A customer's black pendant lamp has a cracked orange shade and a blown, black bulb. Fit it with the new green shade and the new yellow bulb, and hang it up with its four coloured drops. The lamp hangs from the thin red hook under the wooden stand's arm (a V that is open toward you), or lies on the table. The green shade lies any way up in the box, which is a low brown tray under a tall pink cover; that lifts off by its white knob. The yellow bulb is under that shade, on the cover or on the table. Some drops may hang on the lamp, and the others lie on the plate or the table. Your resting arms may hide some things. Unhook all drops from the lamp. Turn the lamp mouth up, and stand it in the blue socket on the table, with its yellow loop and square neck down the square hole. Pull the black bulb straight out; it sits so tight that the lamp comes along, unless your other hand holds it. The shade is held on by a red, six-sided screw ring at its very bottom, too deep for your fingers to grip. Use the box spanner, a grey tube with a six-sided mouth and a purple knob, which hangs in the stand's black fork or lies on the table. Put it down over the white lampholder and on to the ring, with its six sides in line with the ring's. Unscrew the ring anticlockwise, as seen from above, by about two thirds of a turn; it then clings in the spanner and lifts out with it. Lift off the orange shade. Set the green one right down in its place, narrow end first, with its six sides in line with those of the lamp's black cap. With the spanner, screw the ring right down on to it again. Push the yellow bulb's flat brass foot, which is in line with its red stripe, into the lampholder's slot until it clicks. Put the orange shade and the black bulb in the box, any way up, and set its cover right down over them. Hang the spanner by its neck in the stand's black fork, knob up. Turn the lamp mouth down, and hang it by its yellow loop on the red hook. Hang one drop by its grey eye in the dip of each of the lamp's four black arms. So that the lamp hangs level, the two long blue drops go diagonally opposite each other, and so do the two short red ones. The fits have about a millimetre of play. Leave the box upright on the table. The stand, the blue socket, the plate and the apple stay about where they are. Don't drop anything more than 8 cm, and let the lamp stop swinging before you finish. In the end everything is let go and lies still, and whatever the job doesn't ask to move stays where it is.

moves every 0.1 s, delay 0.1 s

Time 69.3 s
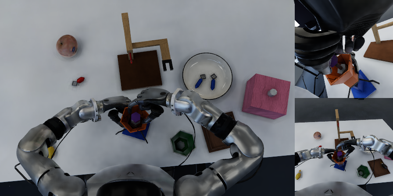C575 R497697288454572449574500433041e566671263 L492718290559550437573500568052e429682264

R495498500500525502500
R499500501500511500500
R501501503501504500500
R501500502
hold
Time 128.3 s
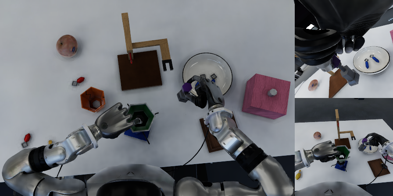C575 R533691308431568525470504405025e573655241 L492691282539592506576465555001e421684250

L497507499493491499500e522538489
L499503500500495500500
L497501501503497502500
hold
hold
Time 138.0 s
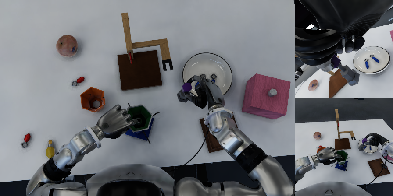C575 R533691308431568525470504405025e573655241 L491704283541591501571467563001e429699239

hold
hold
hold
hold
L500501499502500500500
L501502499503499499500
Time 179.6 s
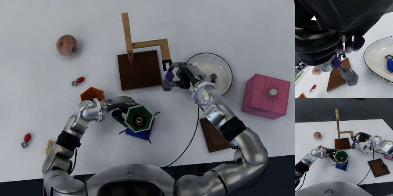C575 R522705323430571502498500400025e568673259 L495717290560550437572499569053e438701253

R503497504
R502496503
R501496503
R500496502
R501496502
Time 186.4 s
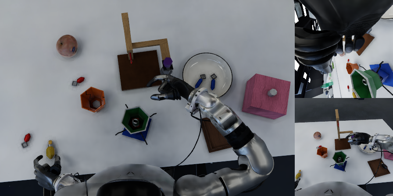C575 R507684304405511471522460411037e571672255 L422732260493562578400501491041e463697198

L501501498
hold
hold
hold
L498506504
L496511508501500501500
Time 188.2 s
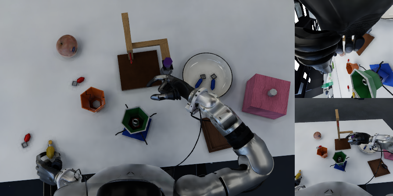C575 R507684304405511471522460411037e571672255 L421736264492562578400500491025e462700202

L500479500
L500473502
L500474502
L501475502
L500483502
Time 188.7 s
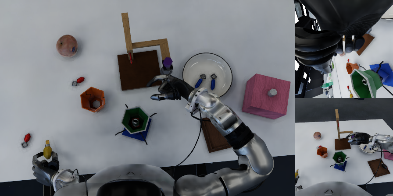C575 R507684304405511471522460411037e571672255 L421729263493563577400501490025e461700201

L500490502
L500495502
L500495502
L500495503
L500495503
L500496502
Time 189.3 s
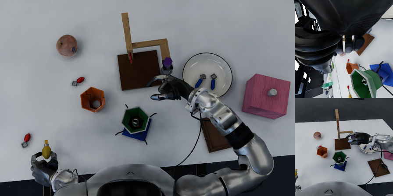C575 R507684304405511471522460411037e571672255 L421726263493563577400501490025e461700201

L500497502
L500498501
hold
hold
hold
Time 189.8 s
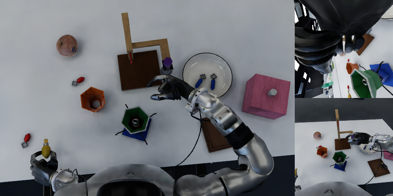C575 R507684304405511471522460411037e571672255 L421725264493562578400500491025e461699200

hold
L507495502504504502490
L513489504508509503490
L523480509516517504490
L529475513522523505490
L534473515526528506490
L536472516528531507490
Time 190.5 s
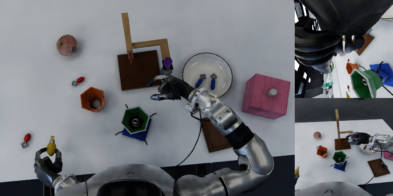C575 R507684304405511471522460411037e571672255 L429718266507547588401493511025e460692194

L539471516531535510490
L540470515533539513490
L541471514533541517490
L539472513532541520490
L537476512531539524490
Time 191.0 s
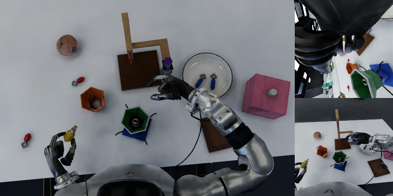C575 R507684304405511471522460411037e571672255 L446704275554510584426457552025e447691196

L535479511530537528490
L534482510528534532490
L533483511527532535490
L531484511526528538490
L530485512526525540490
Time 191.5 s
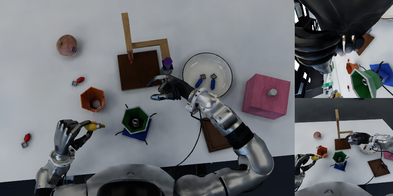C575 R507684304405511471522460411037e571672255 L464693281588516544493411545025e432698216

L530486511526521542490
L532484511528520543490
L532485509528516545490
L533487508528514546490
L533489506528510545490
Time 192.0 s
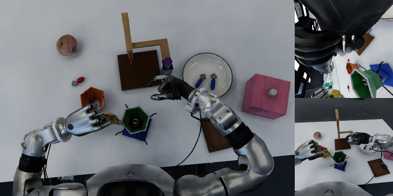C575 R507684304405511471522460411037e571672255 L478688285577557529559419503025e423693237

L533491505529507545490
L530498502526503540490
L526504500523500536490
L515511500516498526490
L507514500511498518490
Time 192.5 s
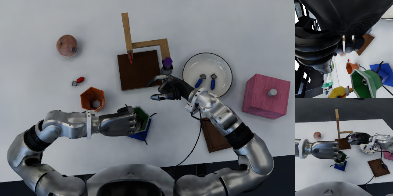C575 R507684304405511471522460411037e571672255 L493687286527578556594489469025e424679260

L500509503506497509490
L500499505504498503490
L500494506
L500492506
L500492506501498498490
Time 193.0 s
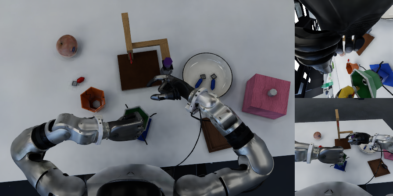C575 R507684304405511471522460411037e571672255 L494691285517578560595504469025e426678264

L500492506501498498490e503502502
L501494505
L500496504
L499499502
hold
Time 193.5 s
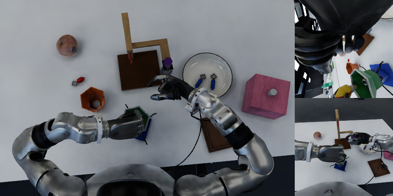C575 R507684304405511471522460411037e571672255 L494690286517577561595503470025e427678264

hold
hold
hold
L502504500498499502490
L503507500496497505490
L502513500496497505490
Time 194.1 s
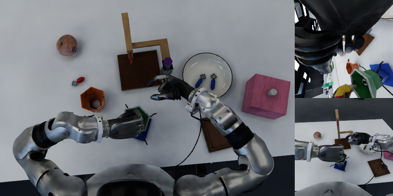C575 R507684304405511471522460411037e571672255 L494690287516578561596504471025e427679265

L500517500497498503490
L499518501
L500516501
L500510500
L500505500
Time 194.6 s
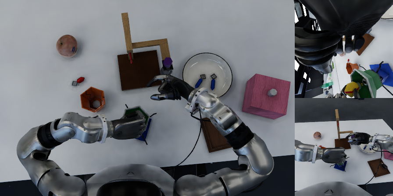C575 R507684304405511471522460411037e571672255 L494696287512580558596506473025e428681264

hold
hold
hold
hold
hold
hold
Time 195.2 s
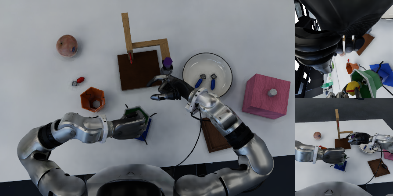C575 R507684304405511471522460411037e571672255 L494697287512580559596506473025e428682264

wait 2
L500502500500500499490
L500504500500500498490
L500504501
L501502501
L501502501
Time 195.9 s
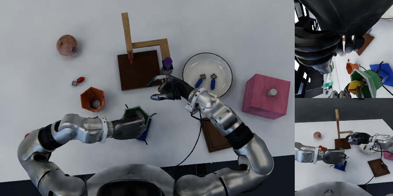C575 R507684304405511471522460411037e571672255 L494699287512580558596505473025e428683263

L500502501
L500503500
L500503500
L500503500
L500503500
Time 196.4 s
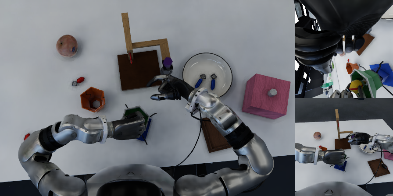C575 R507684304405511471522460411037e571672255 L494700287513580558596504473025e428684262

L500503500
hold
hold
hold
L500503500
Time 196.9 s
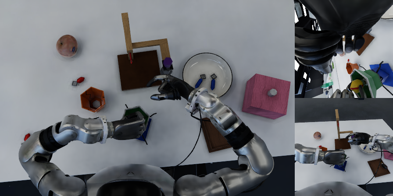C575 R507684304405511471522460411037e571672255 L494700287513580559596504473025e428685262

L500506500
L500507500
L500507500
L499505500
L499505499
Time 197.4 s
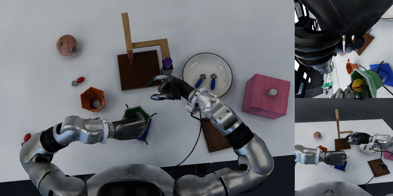C575 R507684304405511471522460411037e571672255 L495702287514579559596503473025e428686261

L498505499
L498505499
L498503498
L498501498
L498501498
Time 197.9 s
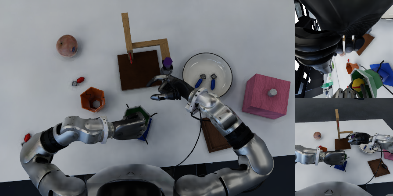C575 R507684304405511471522460411037e571672255 L495702287515579559596503473025e428686261

L498501499
L498502499
L499502499
L498502500
L498502500
L499501499
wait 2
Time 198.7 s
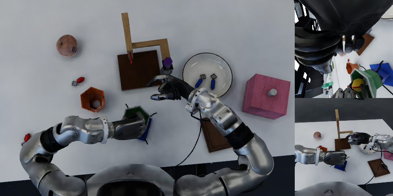C575 R507684304405511471522460411037e571672255 L495702287514579559596504473025e428686261

hold
hold
L499500500
L499498500
L500497500
L500496500
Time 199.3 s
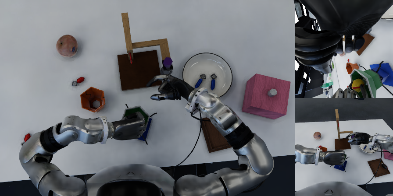C575 R507684304405511471522460411037e571672255 L494702287513580559596504473025e428686261

L501497501
L501497501
L501497501
L502497501
L502497501
L501497501
L501497501
L501497501
L501497501
L501498501
L501498501
hold
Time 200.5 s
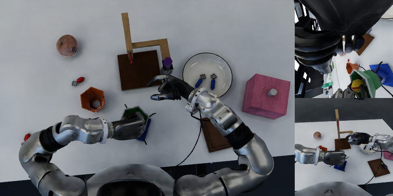C575 R507684304405511471522460411037e571672255 L494701287512580559596505473025e428685261

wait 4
L500502500
L500505500
L500504500
L500503500
L500502499499499501518
L500502499499499501518
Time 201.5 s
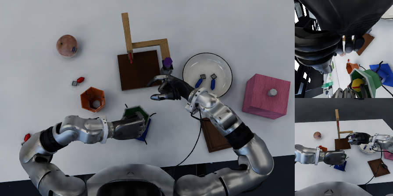C575 R507684304405511471522460411038e571672255 L494702287513580559596504473026e428686261

L500503499500500501510
L500503497
L499503498
L499502498
hold
